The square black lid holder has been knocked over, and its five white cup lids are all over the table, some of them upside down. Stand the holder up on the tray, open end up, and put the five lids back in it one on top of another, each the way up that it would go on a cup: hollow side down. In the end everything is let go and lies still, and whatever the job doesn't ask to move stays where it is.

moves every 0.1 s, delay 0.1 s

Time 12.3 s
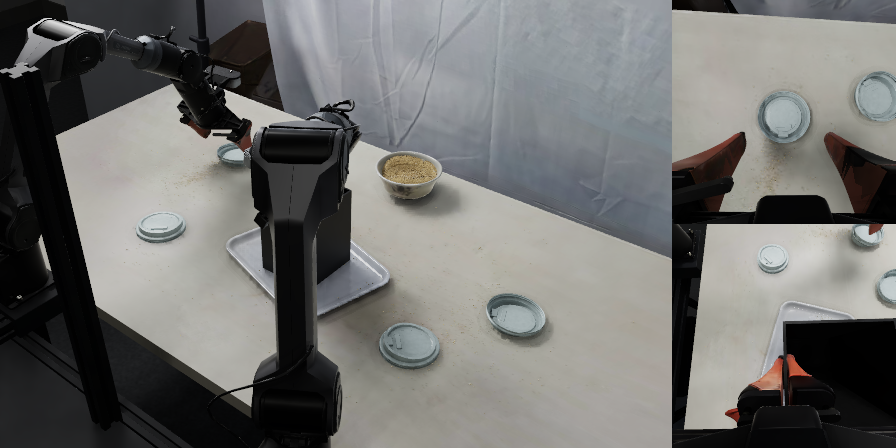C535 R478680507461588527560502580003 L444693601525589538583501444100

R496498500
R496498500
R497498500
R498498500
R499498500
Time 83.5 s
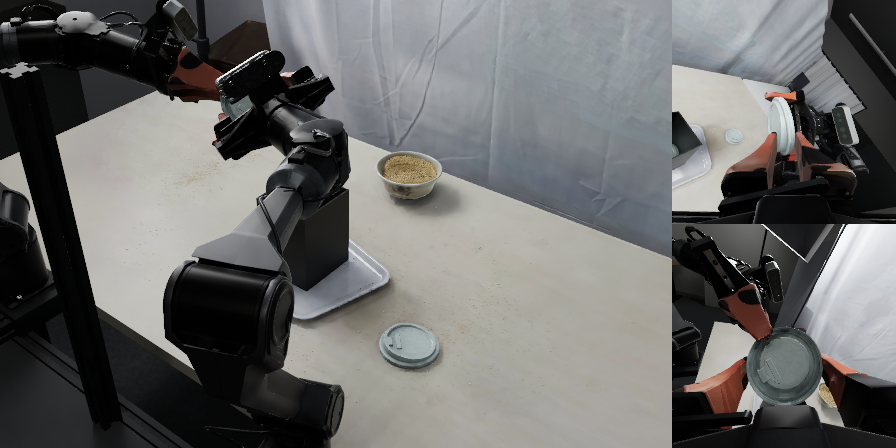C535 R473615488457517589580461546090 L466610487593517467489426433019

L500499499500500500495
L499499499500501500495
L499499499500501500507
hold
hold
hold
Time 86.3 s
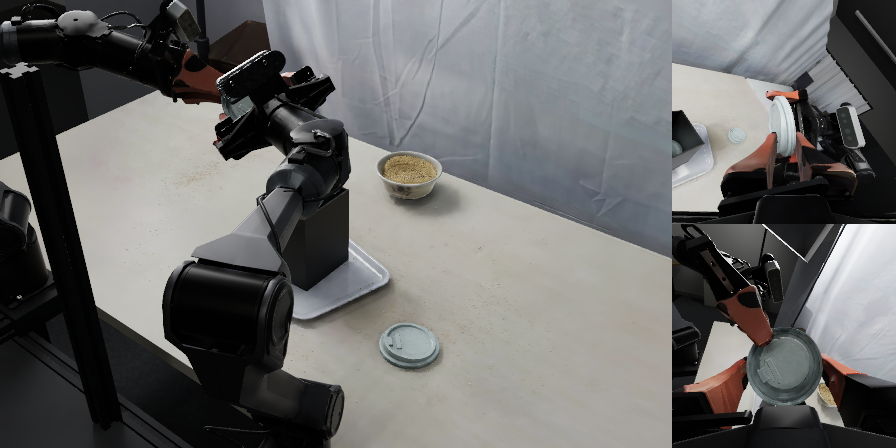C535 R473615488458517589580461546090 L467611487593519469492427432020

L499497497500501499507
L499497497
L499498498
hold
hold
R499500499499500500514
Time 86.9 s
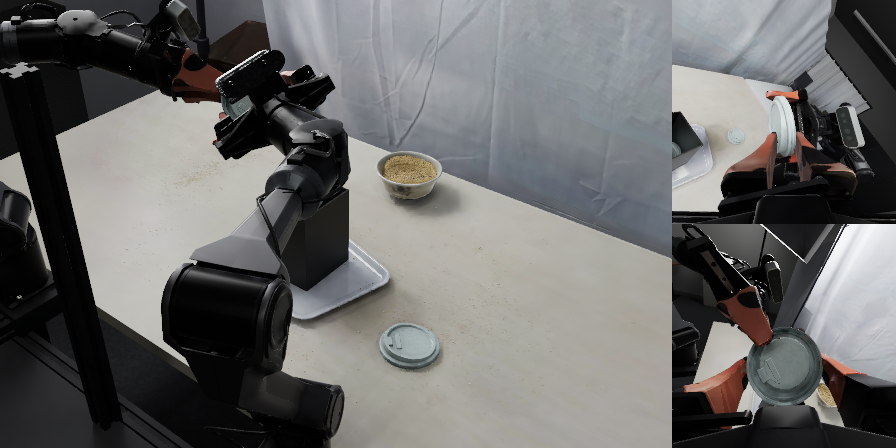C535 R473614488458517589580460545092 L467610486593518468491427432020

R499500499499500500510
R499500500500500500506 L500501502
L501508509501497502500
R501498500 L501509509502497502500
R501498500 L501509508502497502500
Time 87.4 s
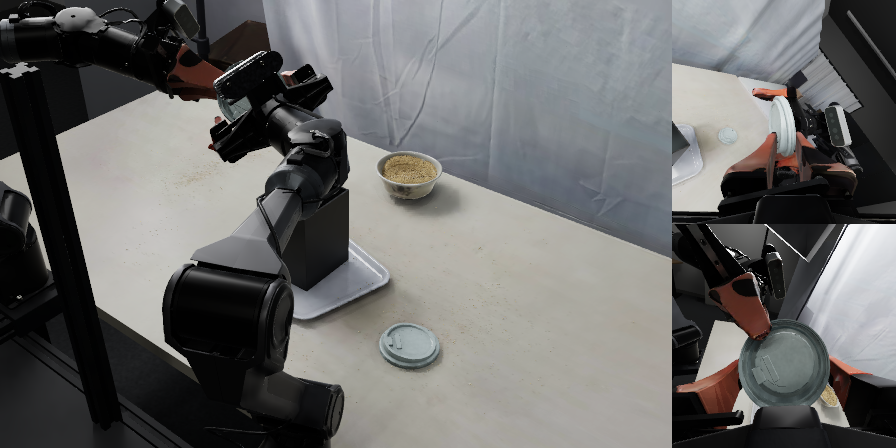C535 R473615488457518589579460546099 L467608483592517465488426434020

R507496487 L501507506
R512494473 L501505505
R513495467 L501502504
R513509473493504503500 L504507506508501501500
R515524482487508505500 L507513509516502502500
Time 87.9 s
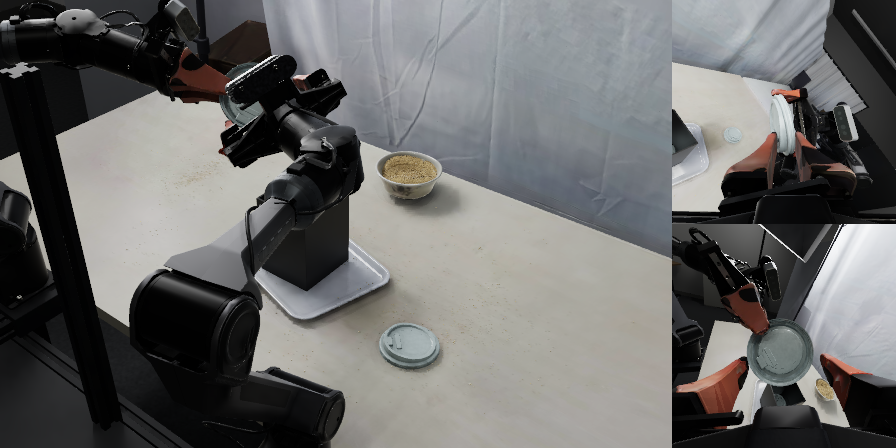C535 R478614480458518589581462545099 L467610485593519467491427432019

R519535488483513507500 L509517511522504503500
R521538490482515507500 L510519510524506504500
R522537489482516507500 L510520511525507504500
R526536490483517506500 L510520511525507504500
R527536489484518506500 L511520512524507505500
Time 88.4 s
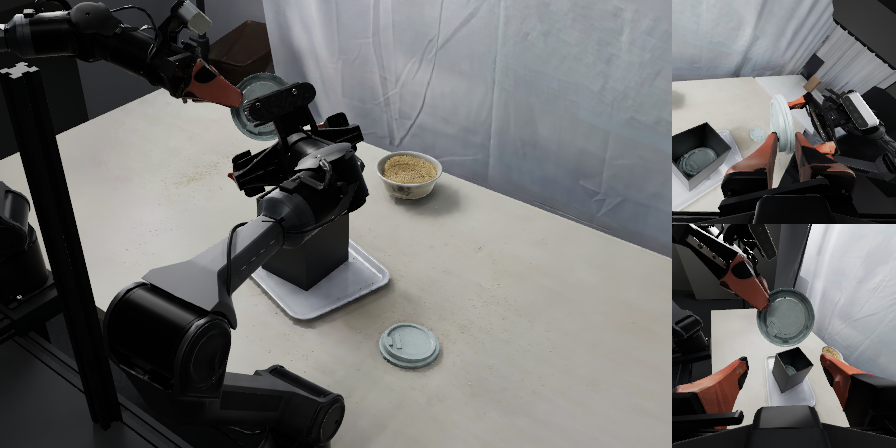C535 R485629476471538588591482538099 L470617491589534471490452413019

R527536489484519506500 L511520512524507505500
R527536489484519507500 L510520512524508506500
R527535488484519507500 L510520513524509506500
R527535488485519506500 L510520514523509507500
R528535487485519505500 L510521514523509507500
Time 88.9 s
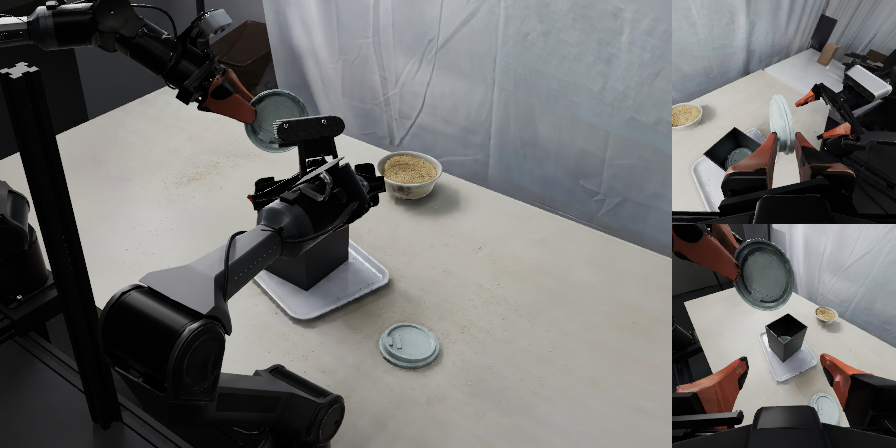C535 R494644471486557581598498518099 L474625497583550476483482403019

R528535487485520505500 L509521514522509507500
R528536487485519505500 L509521514522510507500
R529538487484519505500 L509520514522511508500
R529538487484519505500 L509520514522511508500
R529537487484519504500 L509520514522511509500
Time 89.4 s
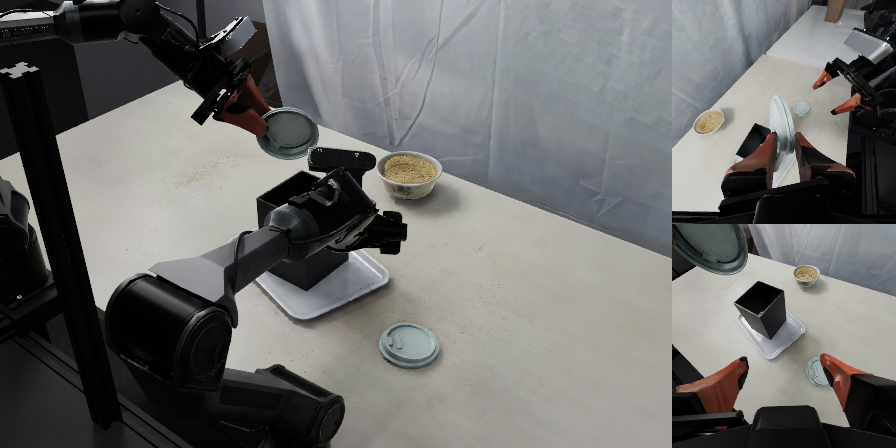C535 R505660465501575566599508488099 L477634505573567485470512405019

R528537487484519503500 L509520514521511509500
R520524491490513501500 L507514507514508506500
R520524491490513500500 L506514507514508506500
R523527490488514500500 L507515509516509507500
R519522492491512500500 L506511506513508506500
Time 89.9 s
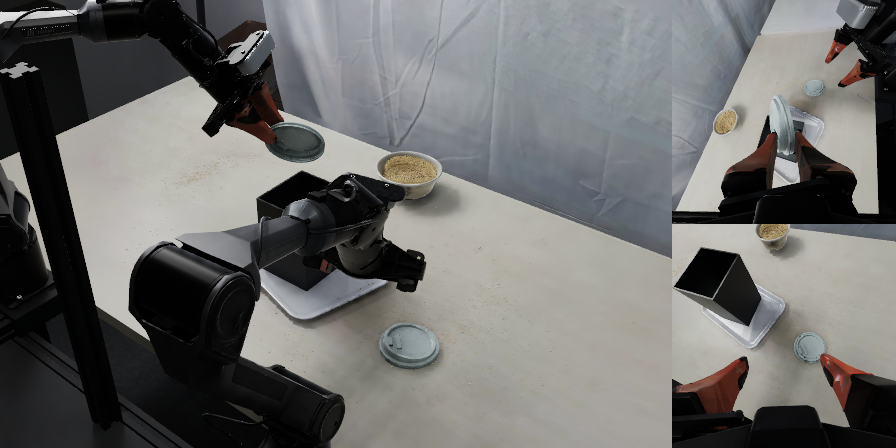C535 R512671461509585551595509469099 L479639510566575494460528413019

R520524491490512500500 L507513508514508507500
R522529490488513500500 L507514509515509508500
R519522492491511499500 L506512507512507506500
R516526496494508499500 L505512506511507506500
R514529501496505498500 L506511505510507506500
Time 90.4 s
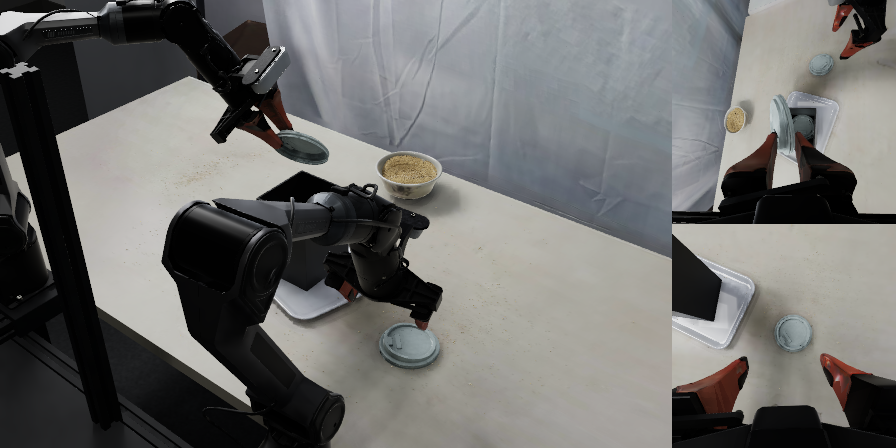C535 R518682458514593535588505453099 L481644515559581502449539423019

R513530503497504498500 L506510505510507506500
R512526504498503498500 L505509504509506505500
R509517503 L503506501506504504500
R506508502 L504509500505503505500
R504502501 L505512500504502506500
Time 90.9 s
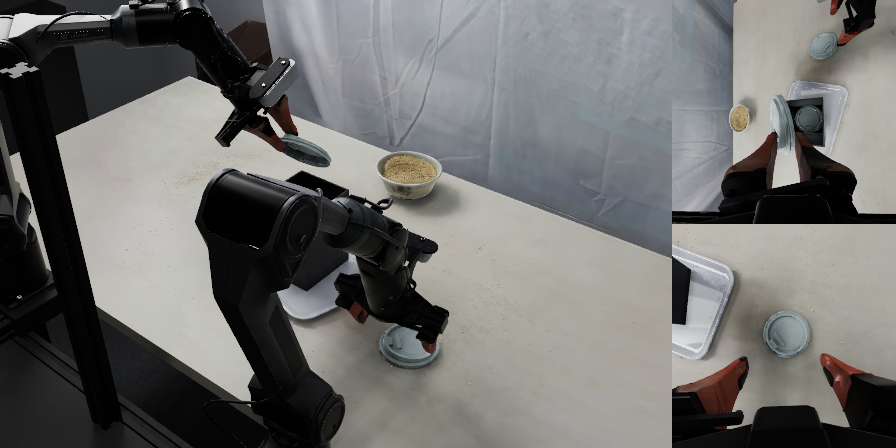C535 R521692459515594531586503449099 L482647518553584508442543431019

R503501501 L505514500503502506500
R502501501 L504513500502501505500
R502500501 L504511500502501505500
R502500500 L504509499502500504500
L504509499502500505500
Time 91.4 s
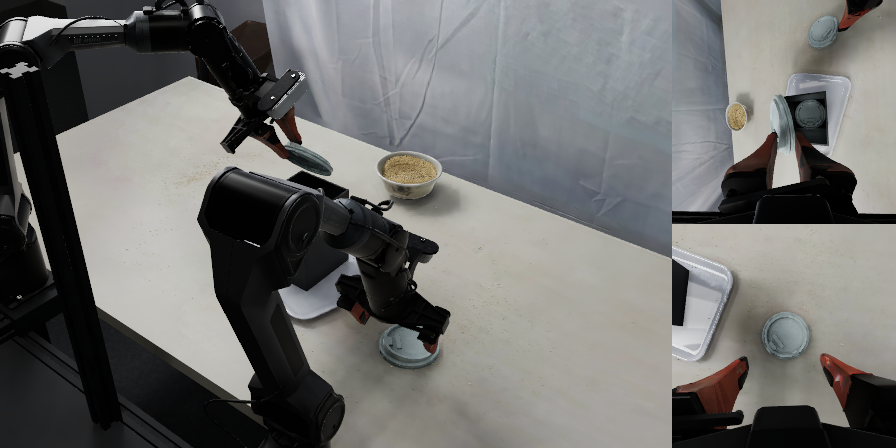C535 R522692459516594532586502450099 L483651519548587510438542434019

L504509499502500504500
L503507498501500503500
L502504498
L502502497
L502502497
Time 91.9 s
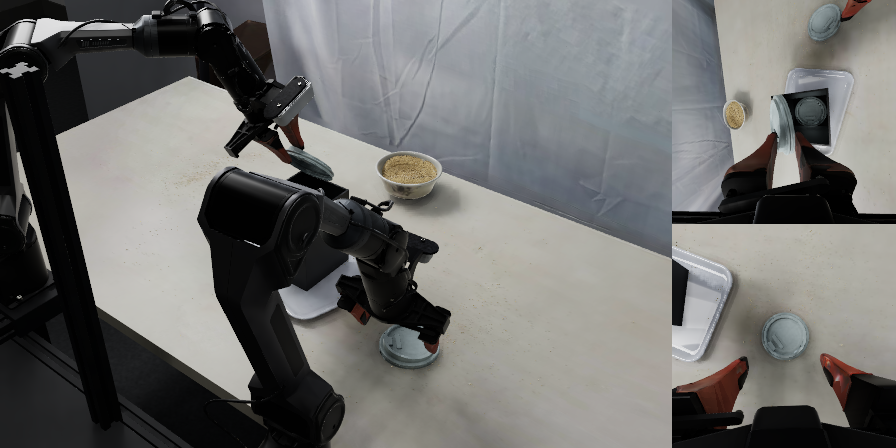C535 R522692459516593532586502450099 L484653520546588512437542434019

L502502497
L502502496
L501502497
L501501498
hold
hold
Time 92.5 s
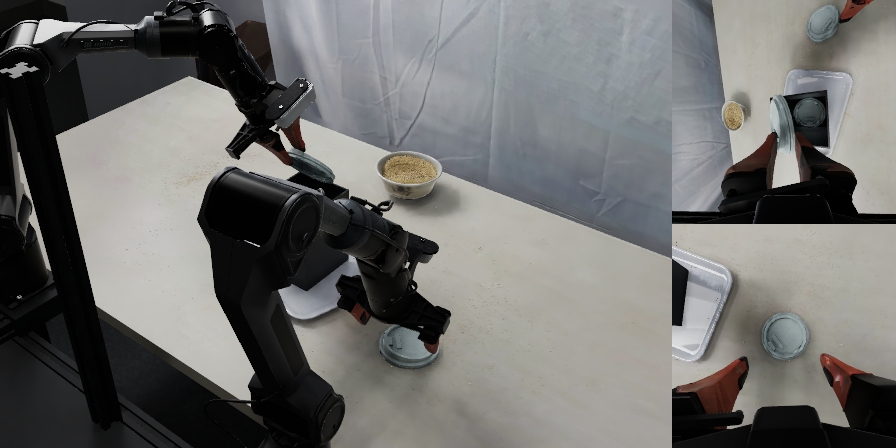C535 R522692459516593532586502450099 L484654519545589512437541434019

hold
hold
R504511506 L500514500503502503500
R508523511 L499527501507503506500
R510530515 L502539501507498512500
R510530516 L505545502506492516500
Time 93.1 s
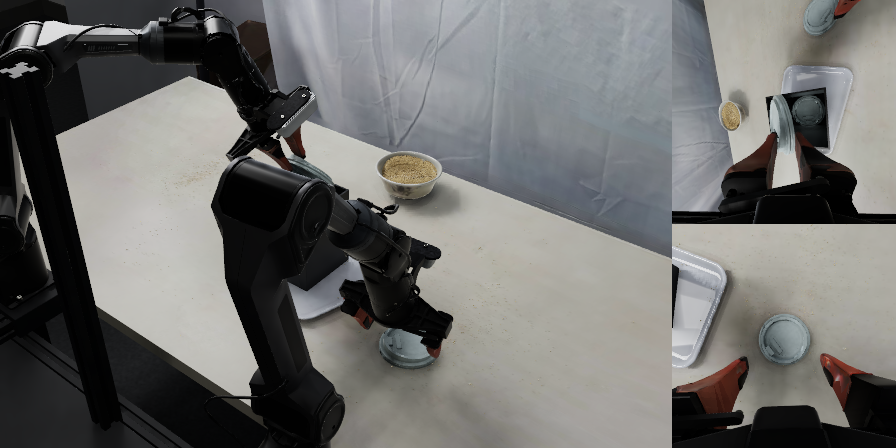C535 R524698461516594531586502449099 L484660518539591515433540437019

R507519511 L504532502503492512500
R505514508 L502530501502492511500
R504513507 L502532501502493510500
R503512506 L501531501502495507500
R503509505 L499528500502497504500
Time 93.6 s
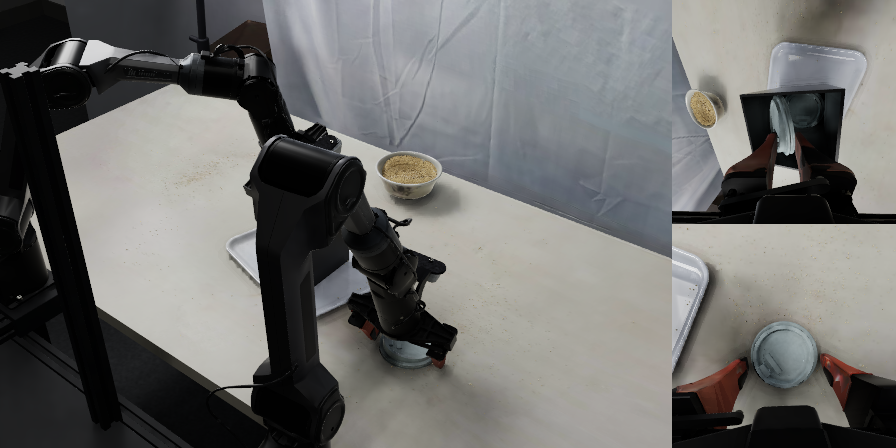C535 R526706464516594531586502449099 L486675519521595522434530431019

R502505504 L499515501
R501502502 L501507501
R499502501499500501495 L501503501500500499519
R499502500499500501495 L500502501500501499519
R499502500499501501494 L500502501500501499510
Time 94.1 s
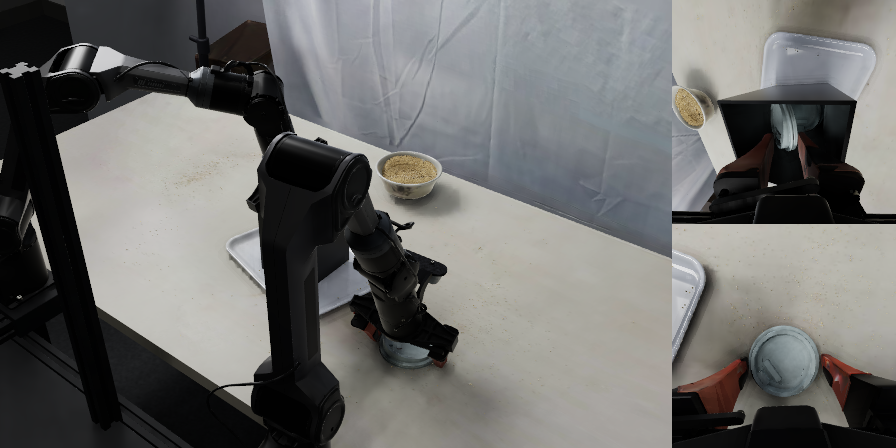C535 R527706465517593532586501450096 L486679519520595523435530430036

R499502500499500501494 L500502501
R499502500499500501494
R498502499499500501494
R498502499499500501494
R498502499499500501495
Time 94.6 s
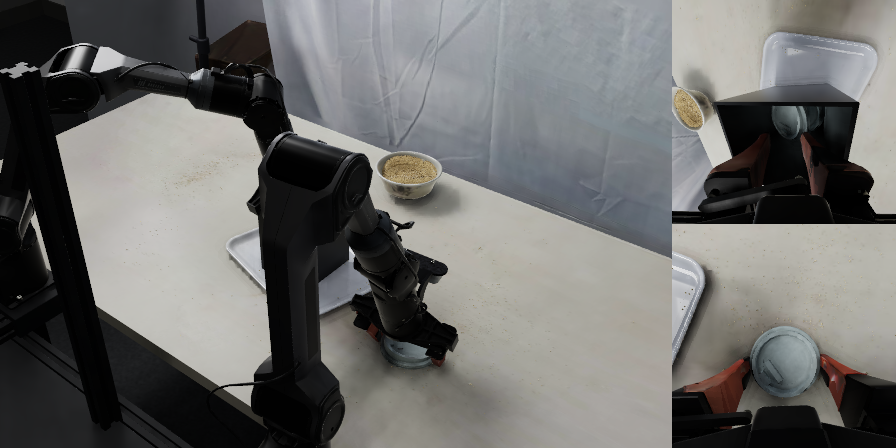C535 R527706466517593532586501449090 L486680519520595523435531431037

R498502499499500501507
R498502499
R498502498
R498502498 L497489496
R498502498 L493479492499500499500
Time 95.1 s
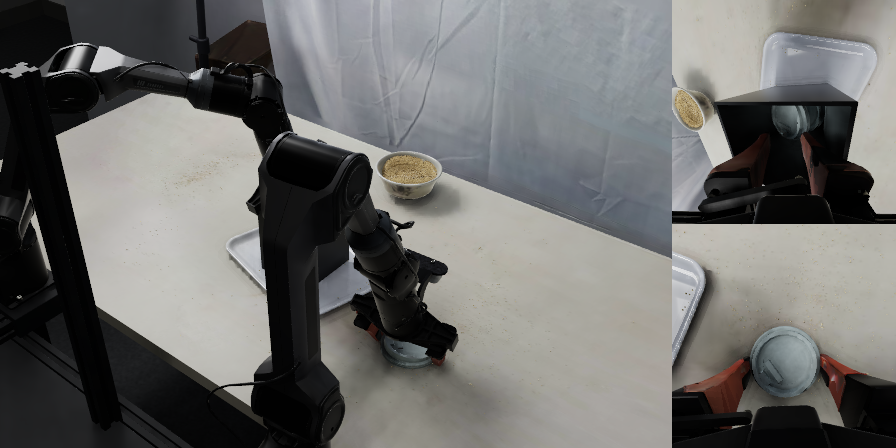C535 R527706466517593532586501449090 L485678518521595523435531431037

R495481500500498500500 L490461491497501494500
R493460502500496500500 L488447490494502490500
R485453508502490499500 L488457490490497490500
R481454516506484497500 L487474491486492493500
R483466516506485496500 L489491494488490497500
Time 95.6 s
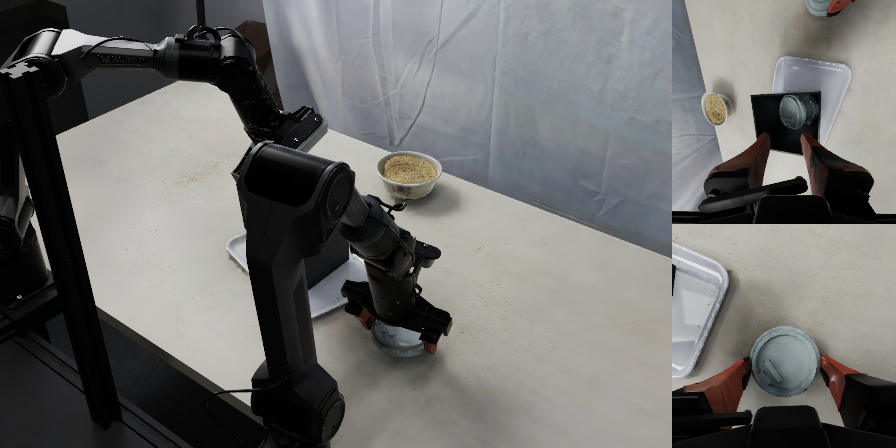C535 R522697466512594532590502457090 L482661515534593516439534428037

R480468517507484496500 L489496494486488498500
R477466519508483496500 L490494493485486497500
R482470517508485497500 L492494495487488497500
R480468517509484497500 L493493494486487497500
R476466518509482497500 L493493494485486496500
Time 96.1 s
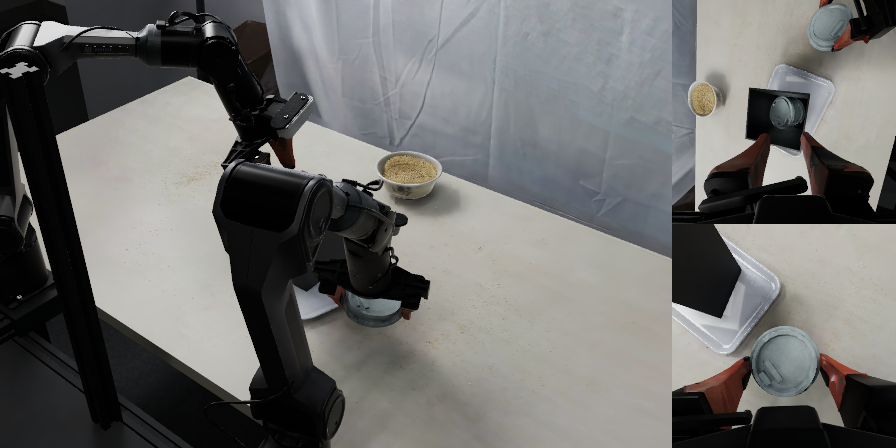C535 R512688471506592538598503479090 L478659513536593505452523415037

R480469516509485497500 L495494495487488497500
R479468517509484498500 L495493494486487497500
R476466518510483498500 L494493493485486497500
R480470516509486498500 L495494495487488497500
R478468515509484498500 L495494494486487497500
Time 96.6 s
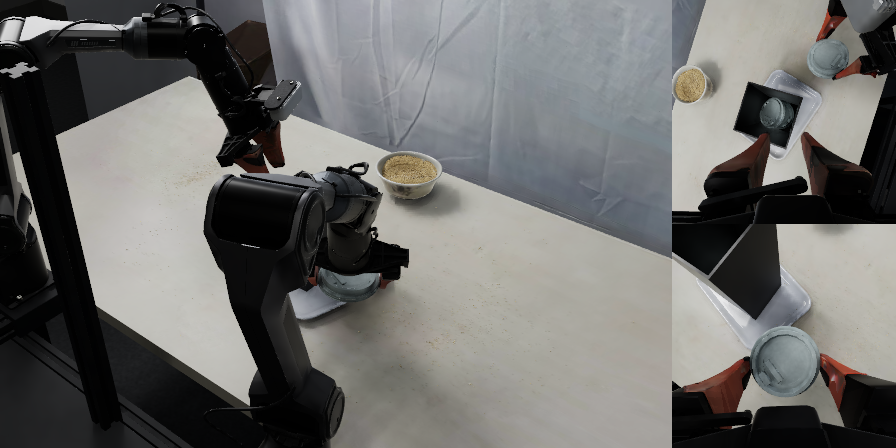C535 R501679477495589545600503504090 L475656510540591494470507405037

R475465516510482498500 L494493494484486497500
R479469514509485498500 L495494495487488498500
R477467514510484499500 L495494495486487498500
R474465515510483499500 L495493494484486498500
R479468513510486499500 L496494495487488499500
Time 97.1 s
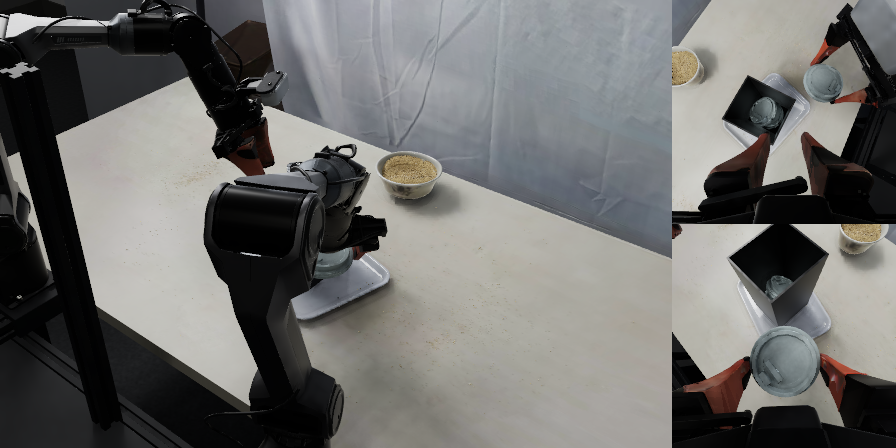C535 R491671481484586548596503527090 L472654508545588485486490401037

R477467513510485499500 L496494494486488499500
R473464513511482500500 L495494494484486498500
R479468512510486499500 L496495495487488499500
R477468511510485500500 L496494495486488499500
R477469511510485500500 L496494495486488499500
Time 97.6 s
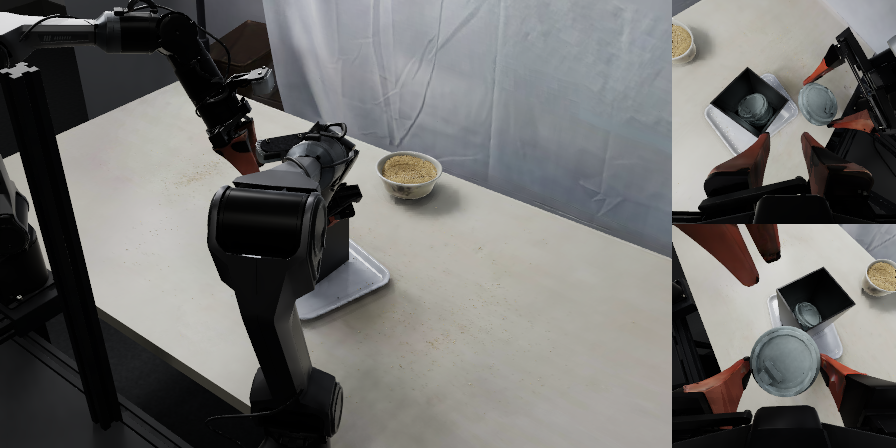C535 R483663485474583550589501545090 L470652505548585478499475403037

R478470510509485500500 L496495496486488499500
R486478507507491500500 L496494495484487499500
R494486504505496500500 L495493494482485499500
R498490503504498500500 L494493493480483500500
R500490503504499499500 L493493493479483500500
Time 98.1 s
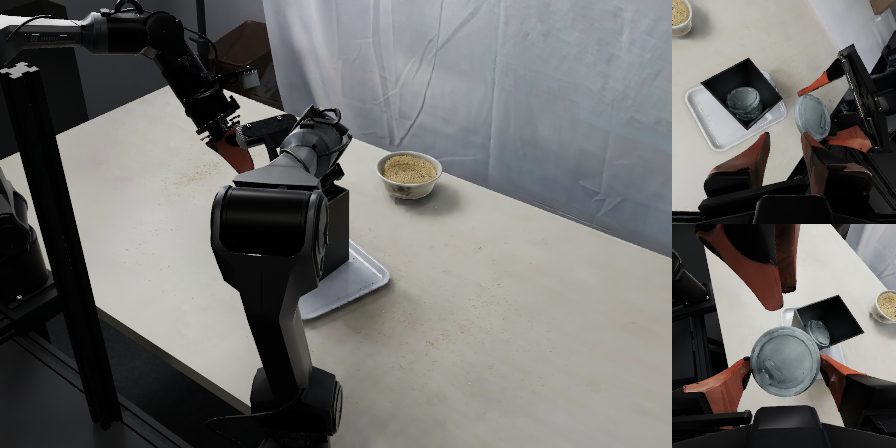C535 R478658487467580550583499556090 L466650503555578469518453414037

R500490503504500499500 L493493494478483500500
R500489503504500500500 L494493494479483500500
R501491503504500500500 L497495496485488500500
R501492502503500500500 L498496496486489501500
R500494501 L497496497485489501500
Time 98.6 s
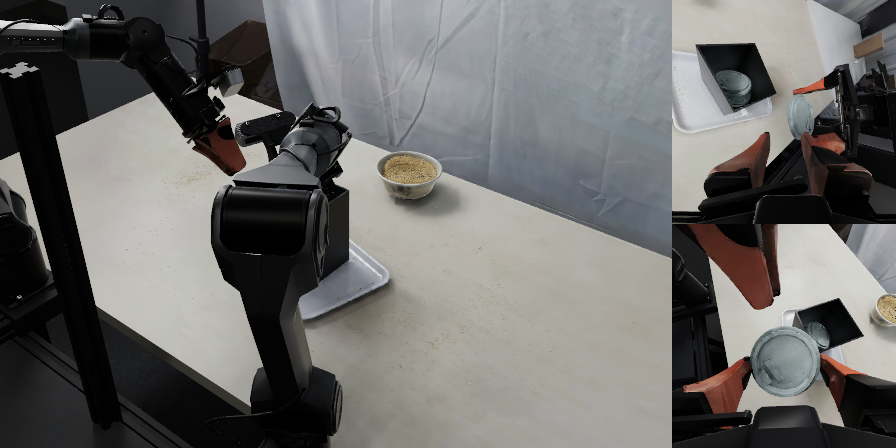C535 R477657487466579551582498557090 L463649500561570463533435431037

R501496500 L497496497486489501500
R501498500 L496496497485488501500
L496497496483487501500
L497497497485489501500
L500497499491493500500
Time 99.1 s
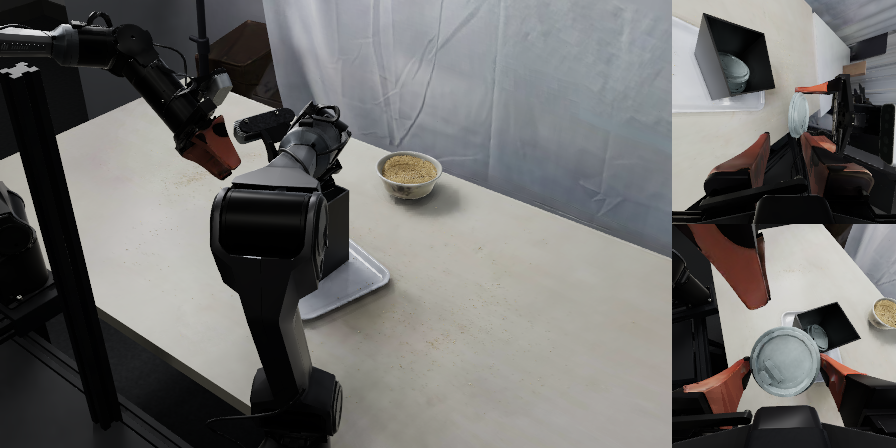C535 R477656487466579552582498557090 L461648498566564460543425450037

L501497500495497500500
L501498501
hold
hold
hold
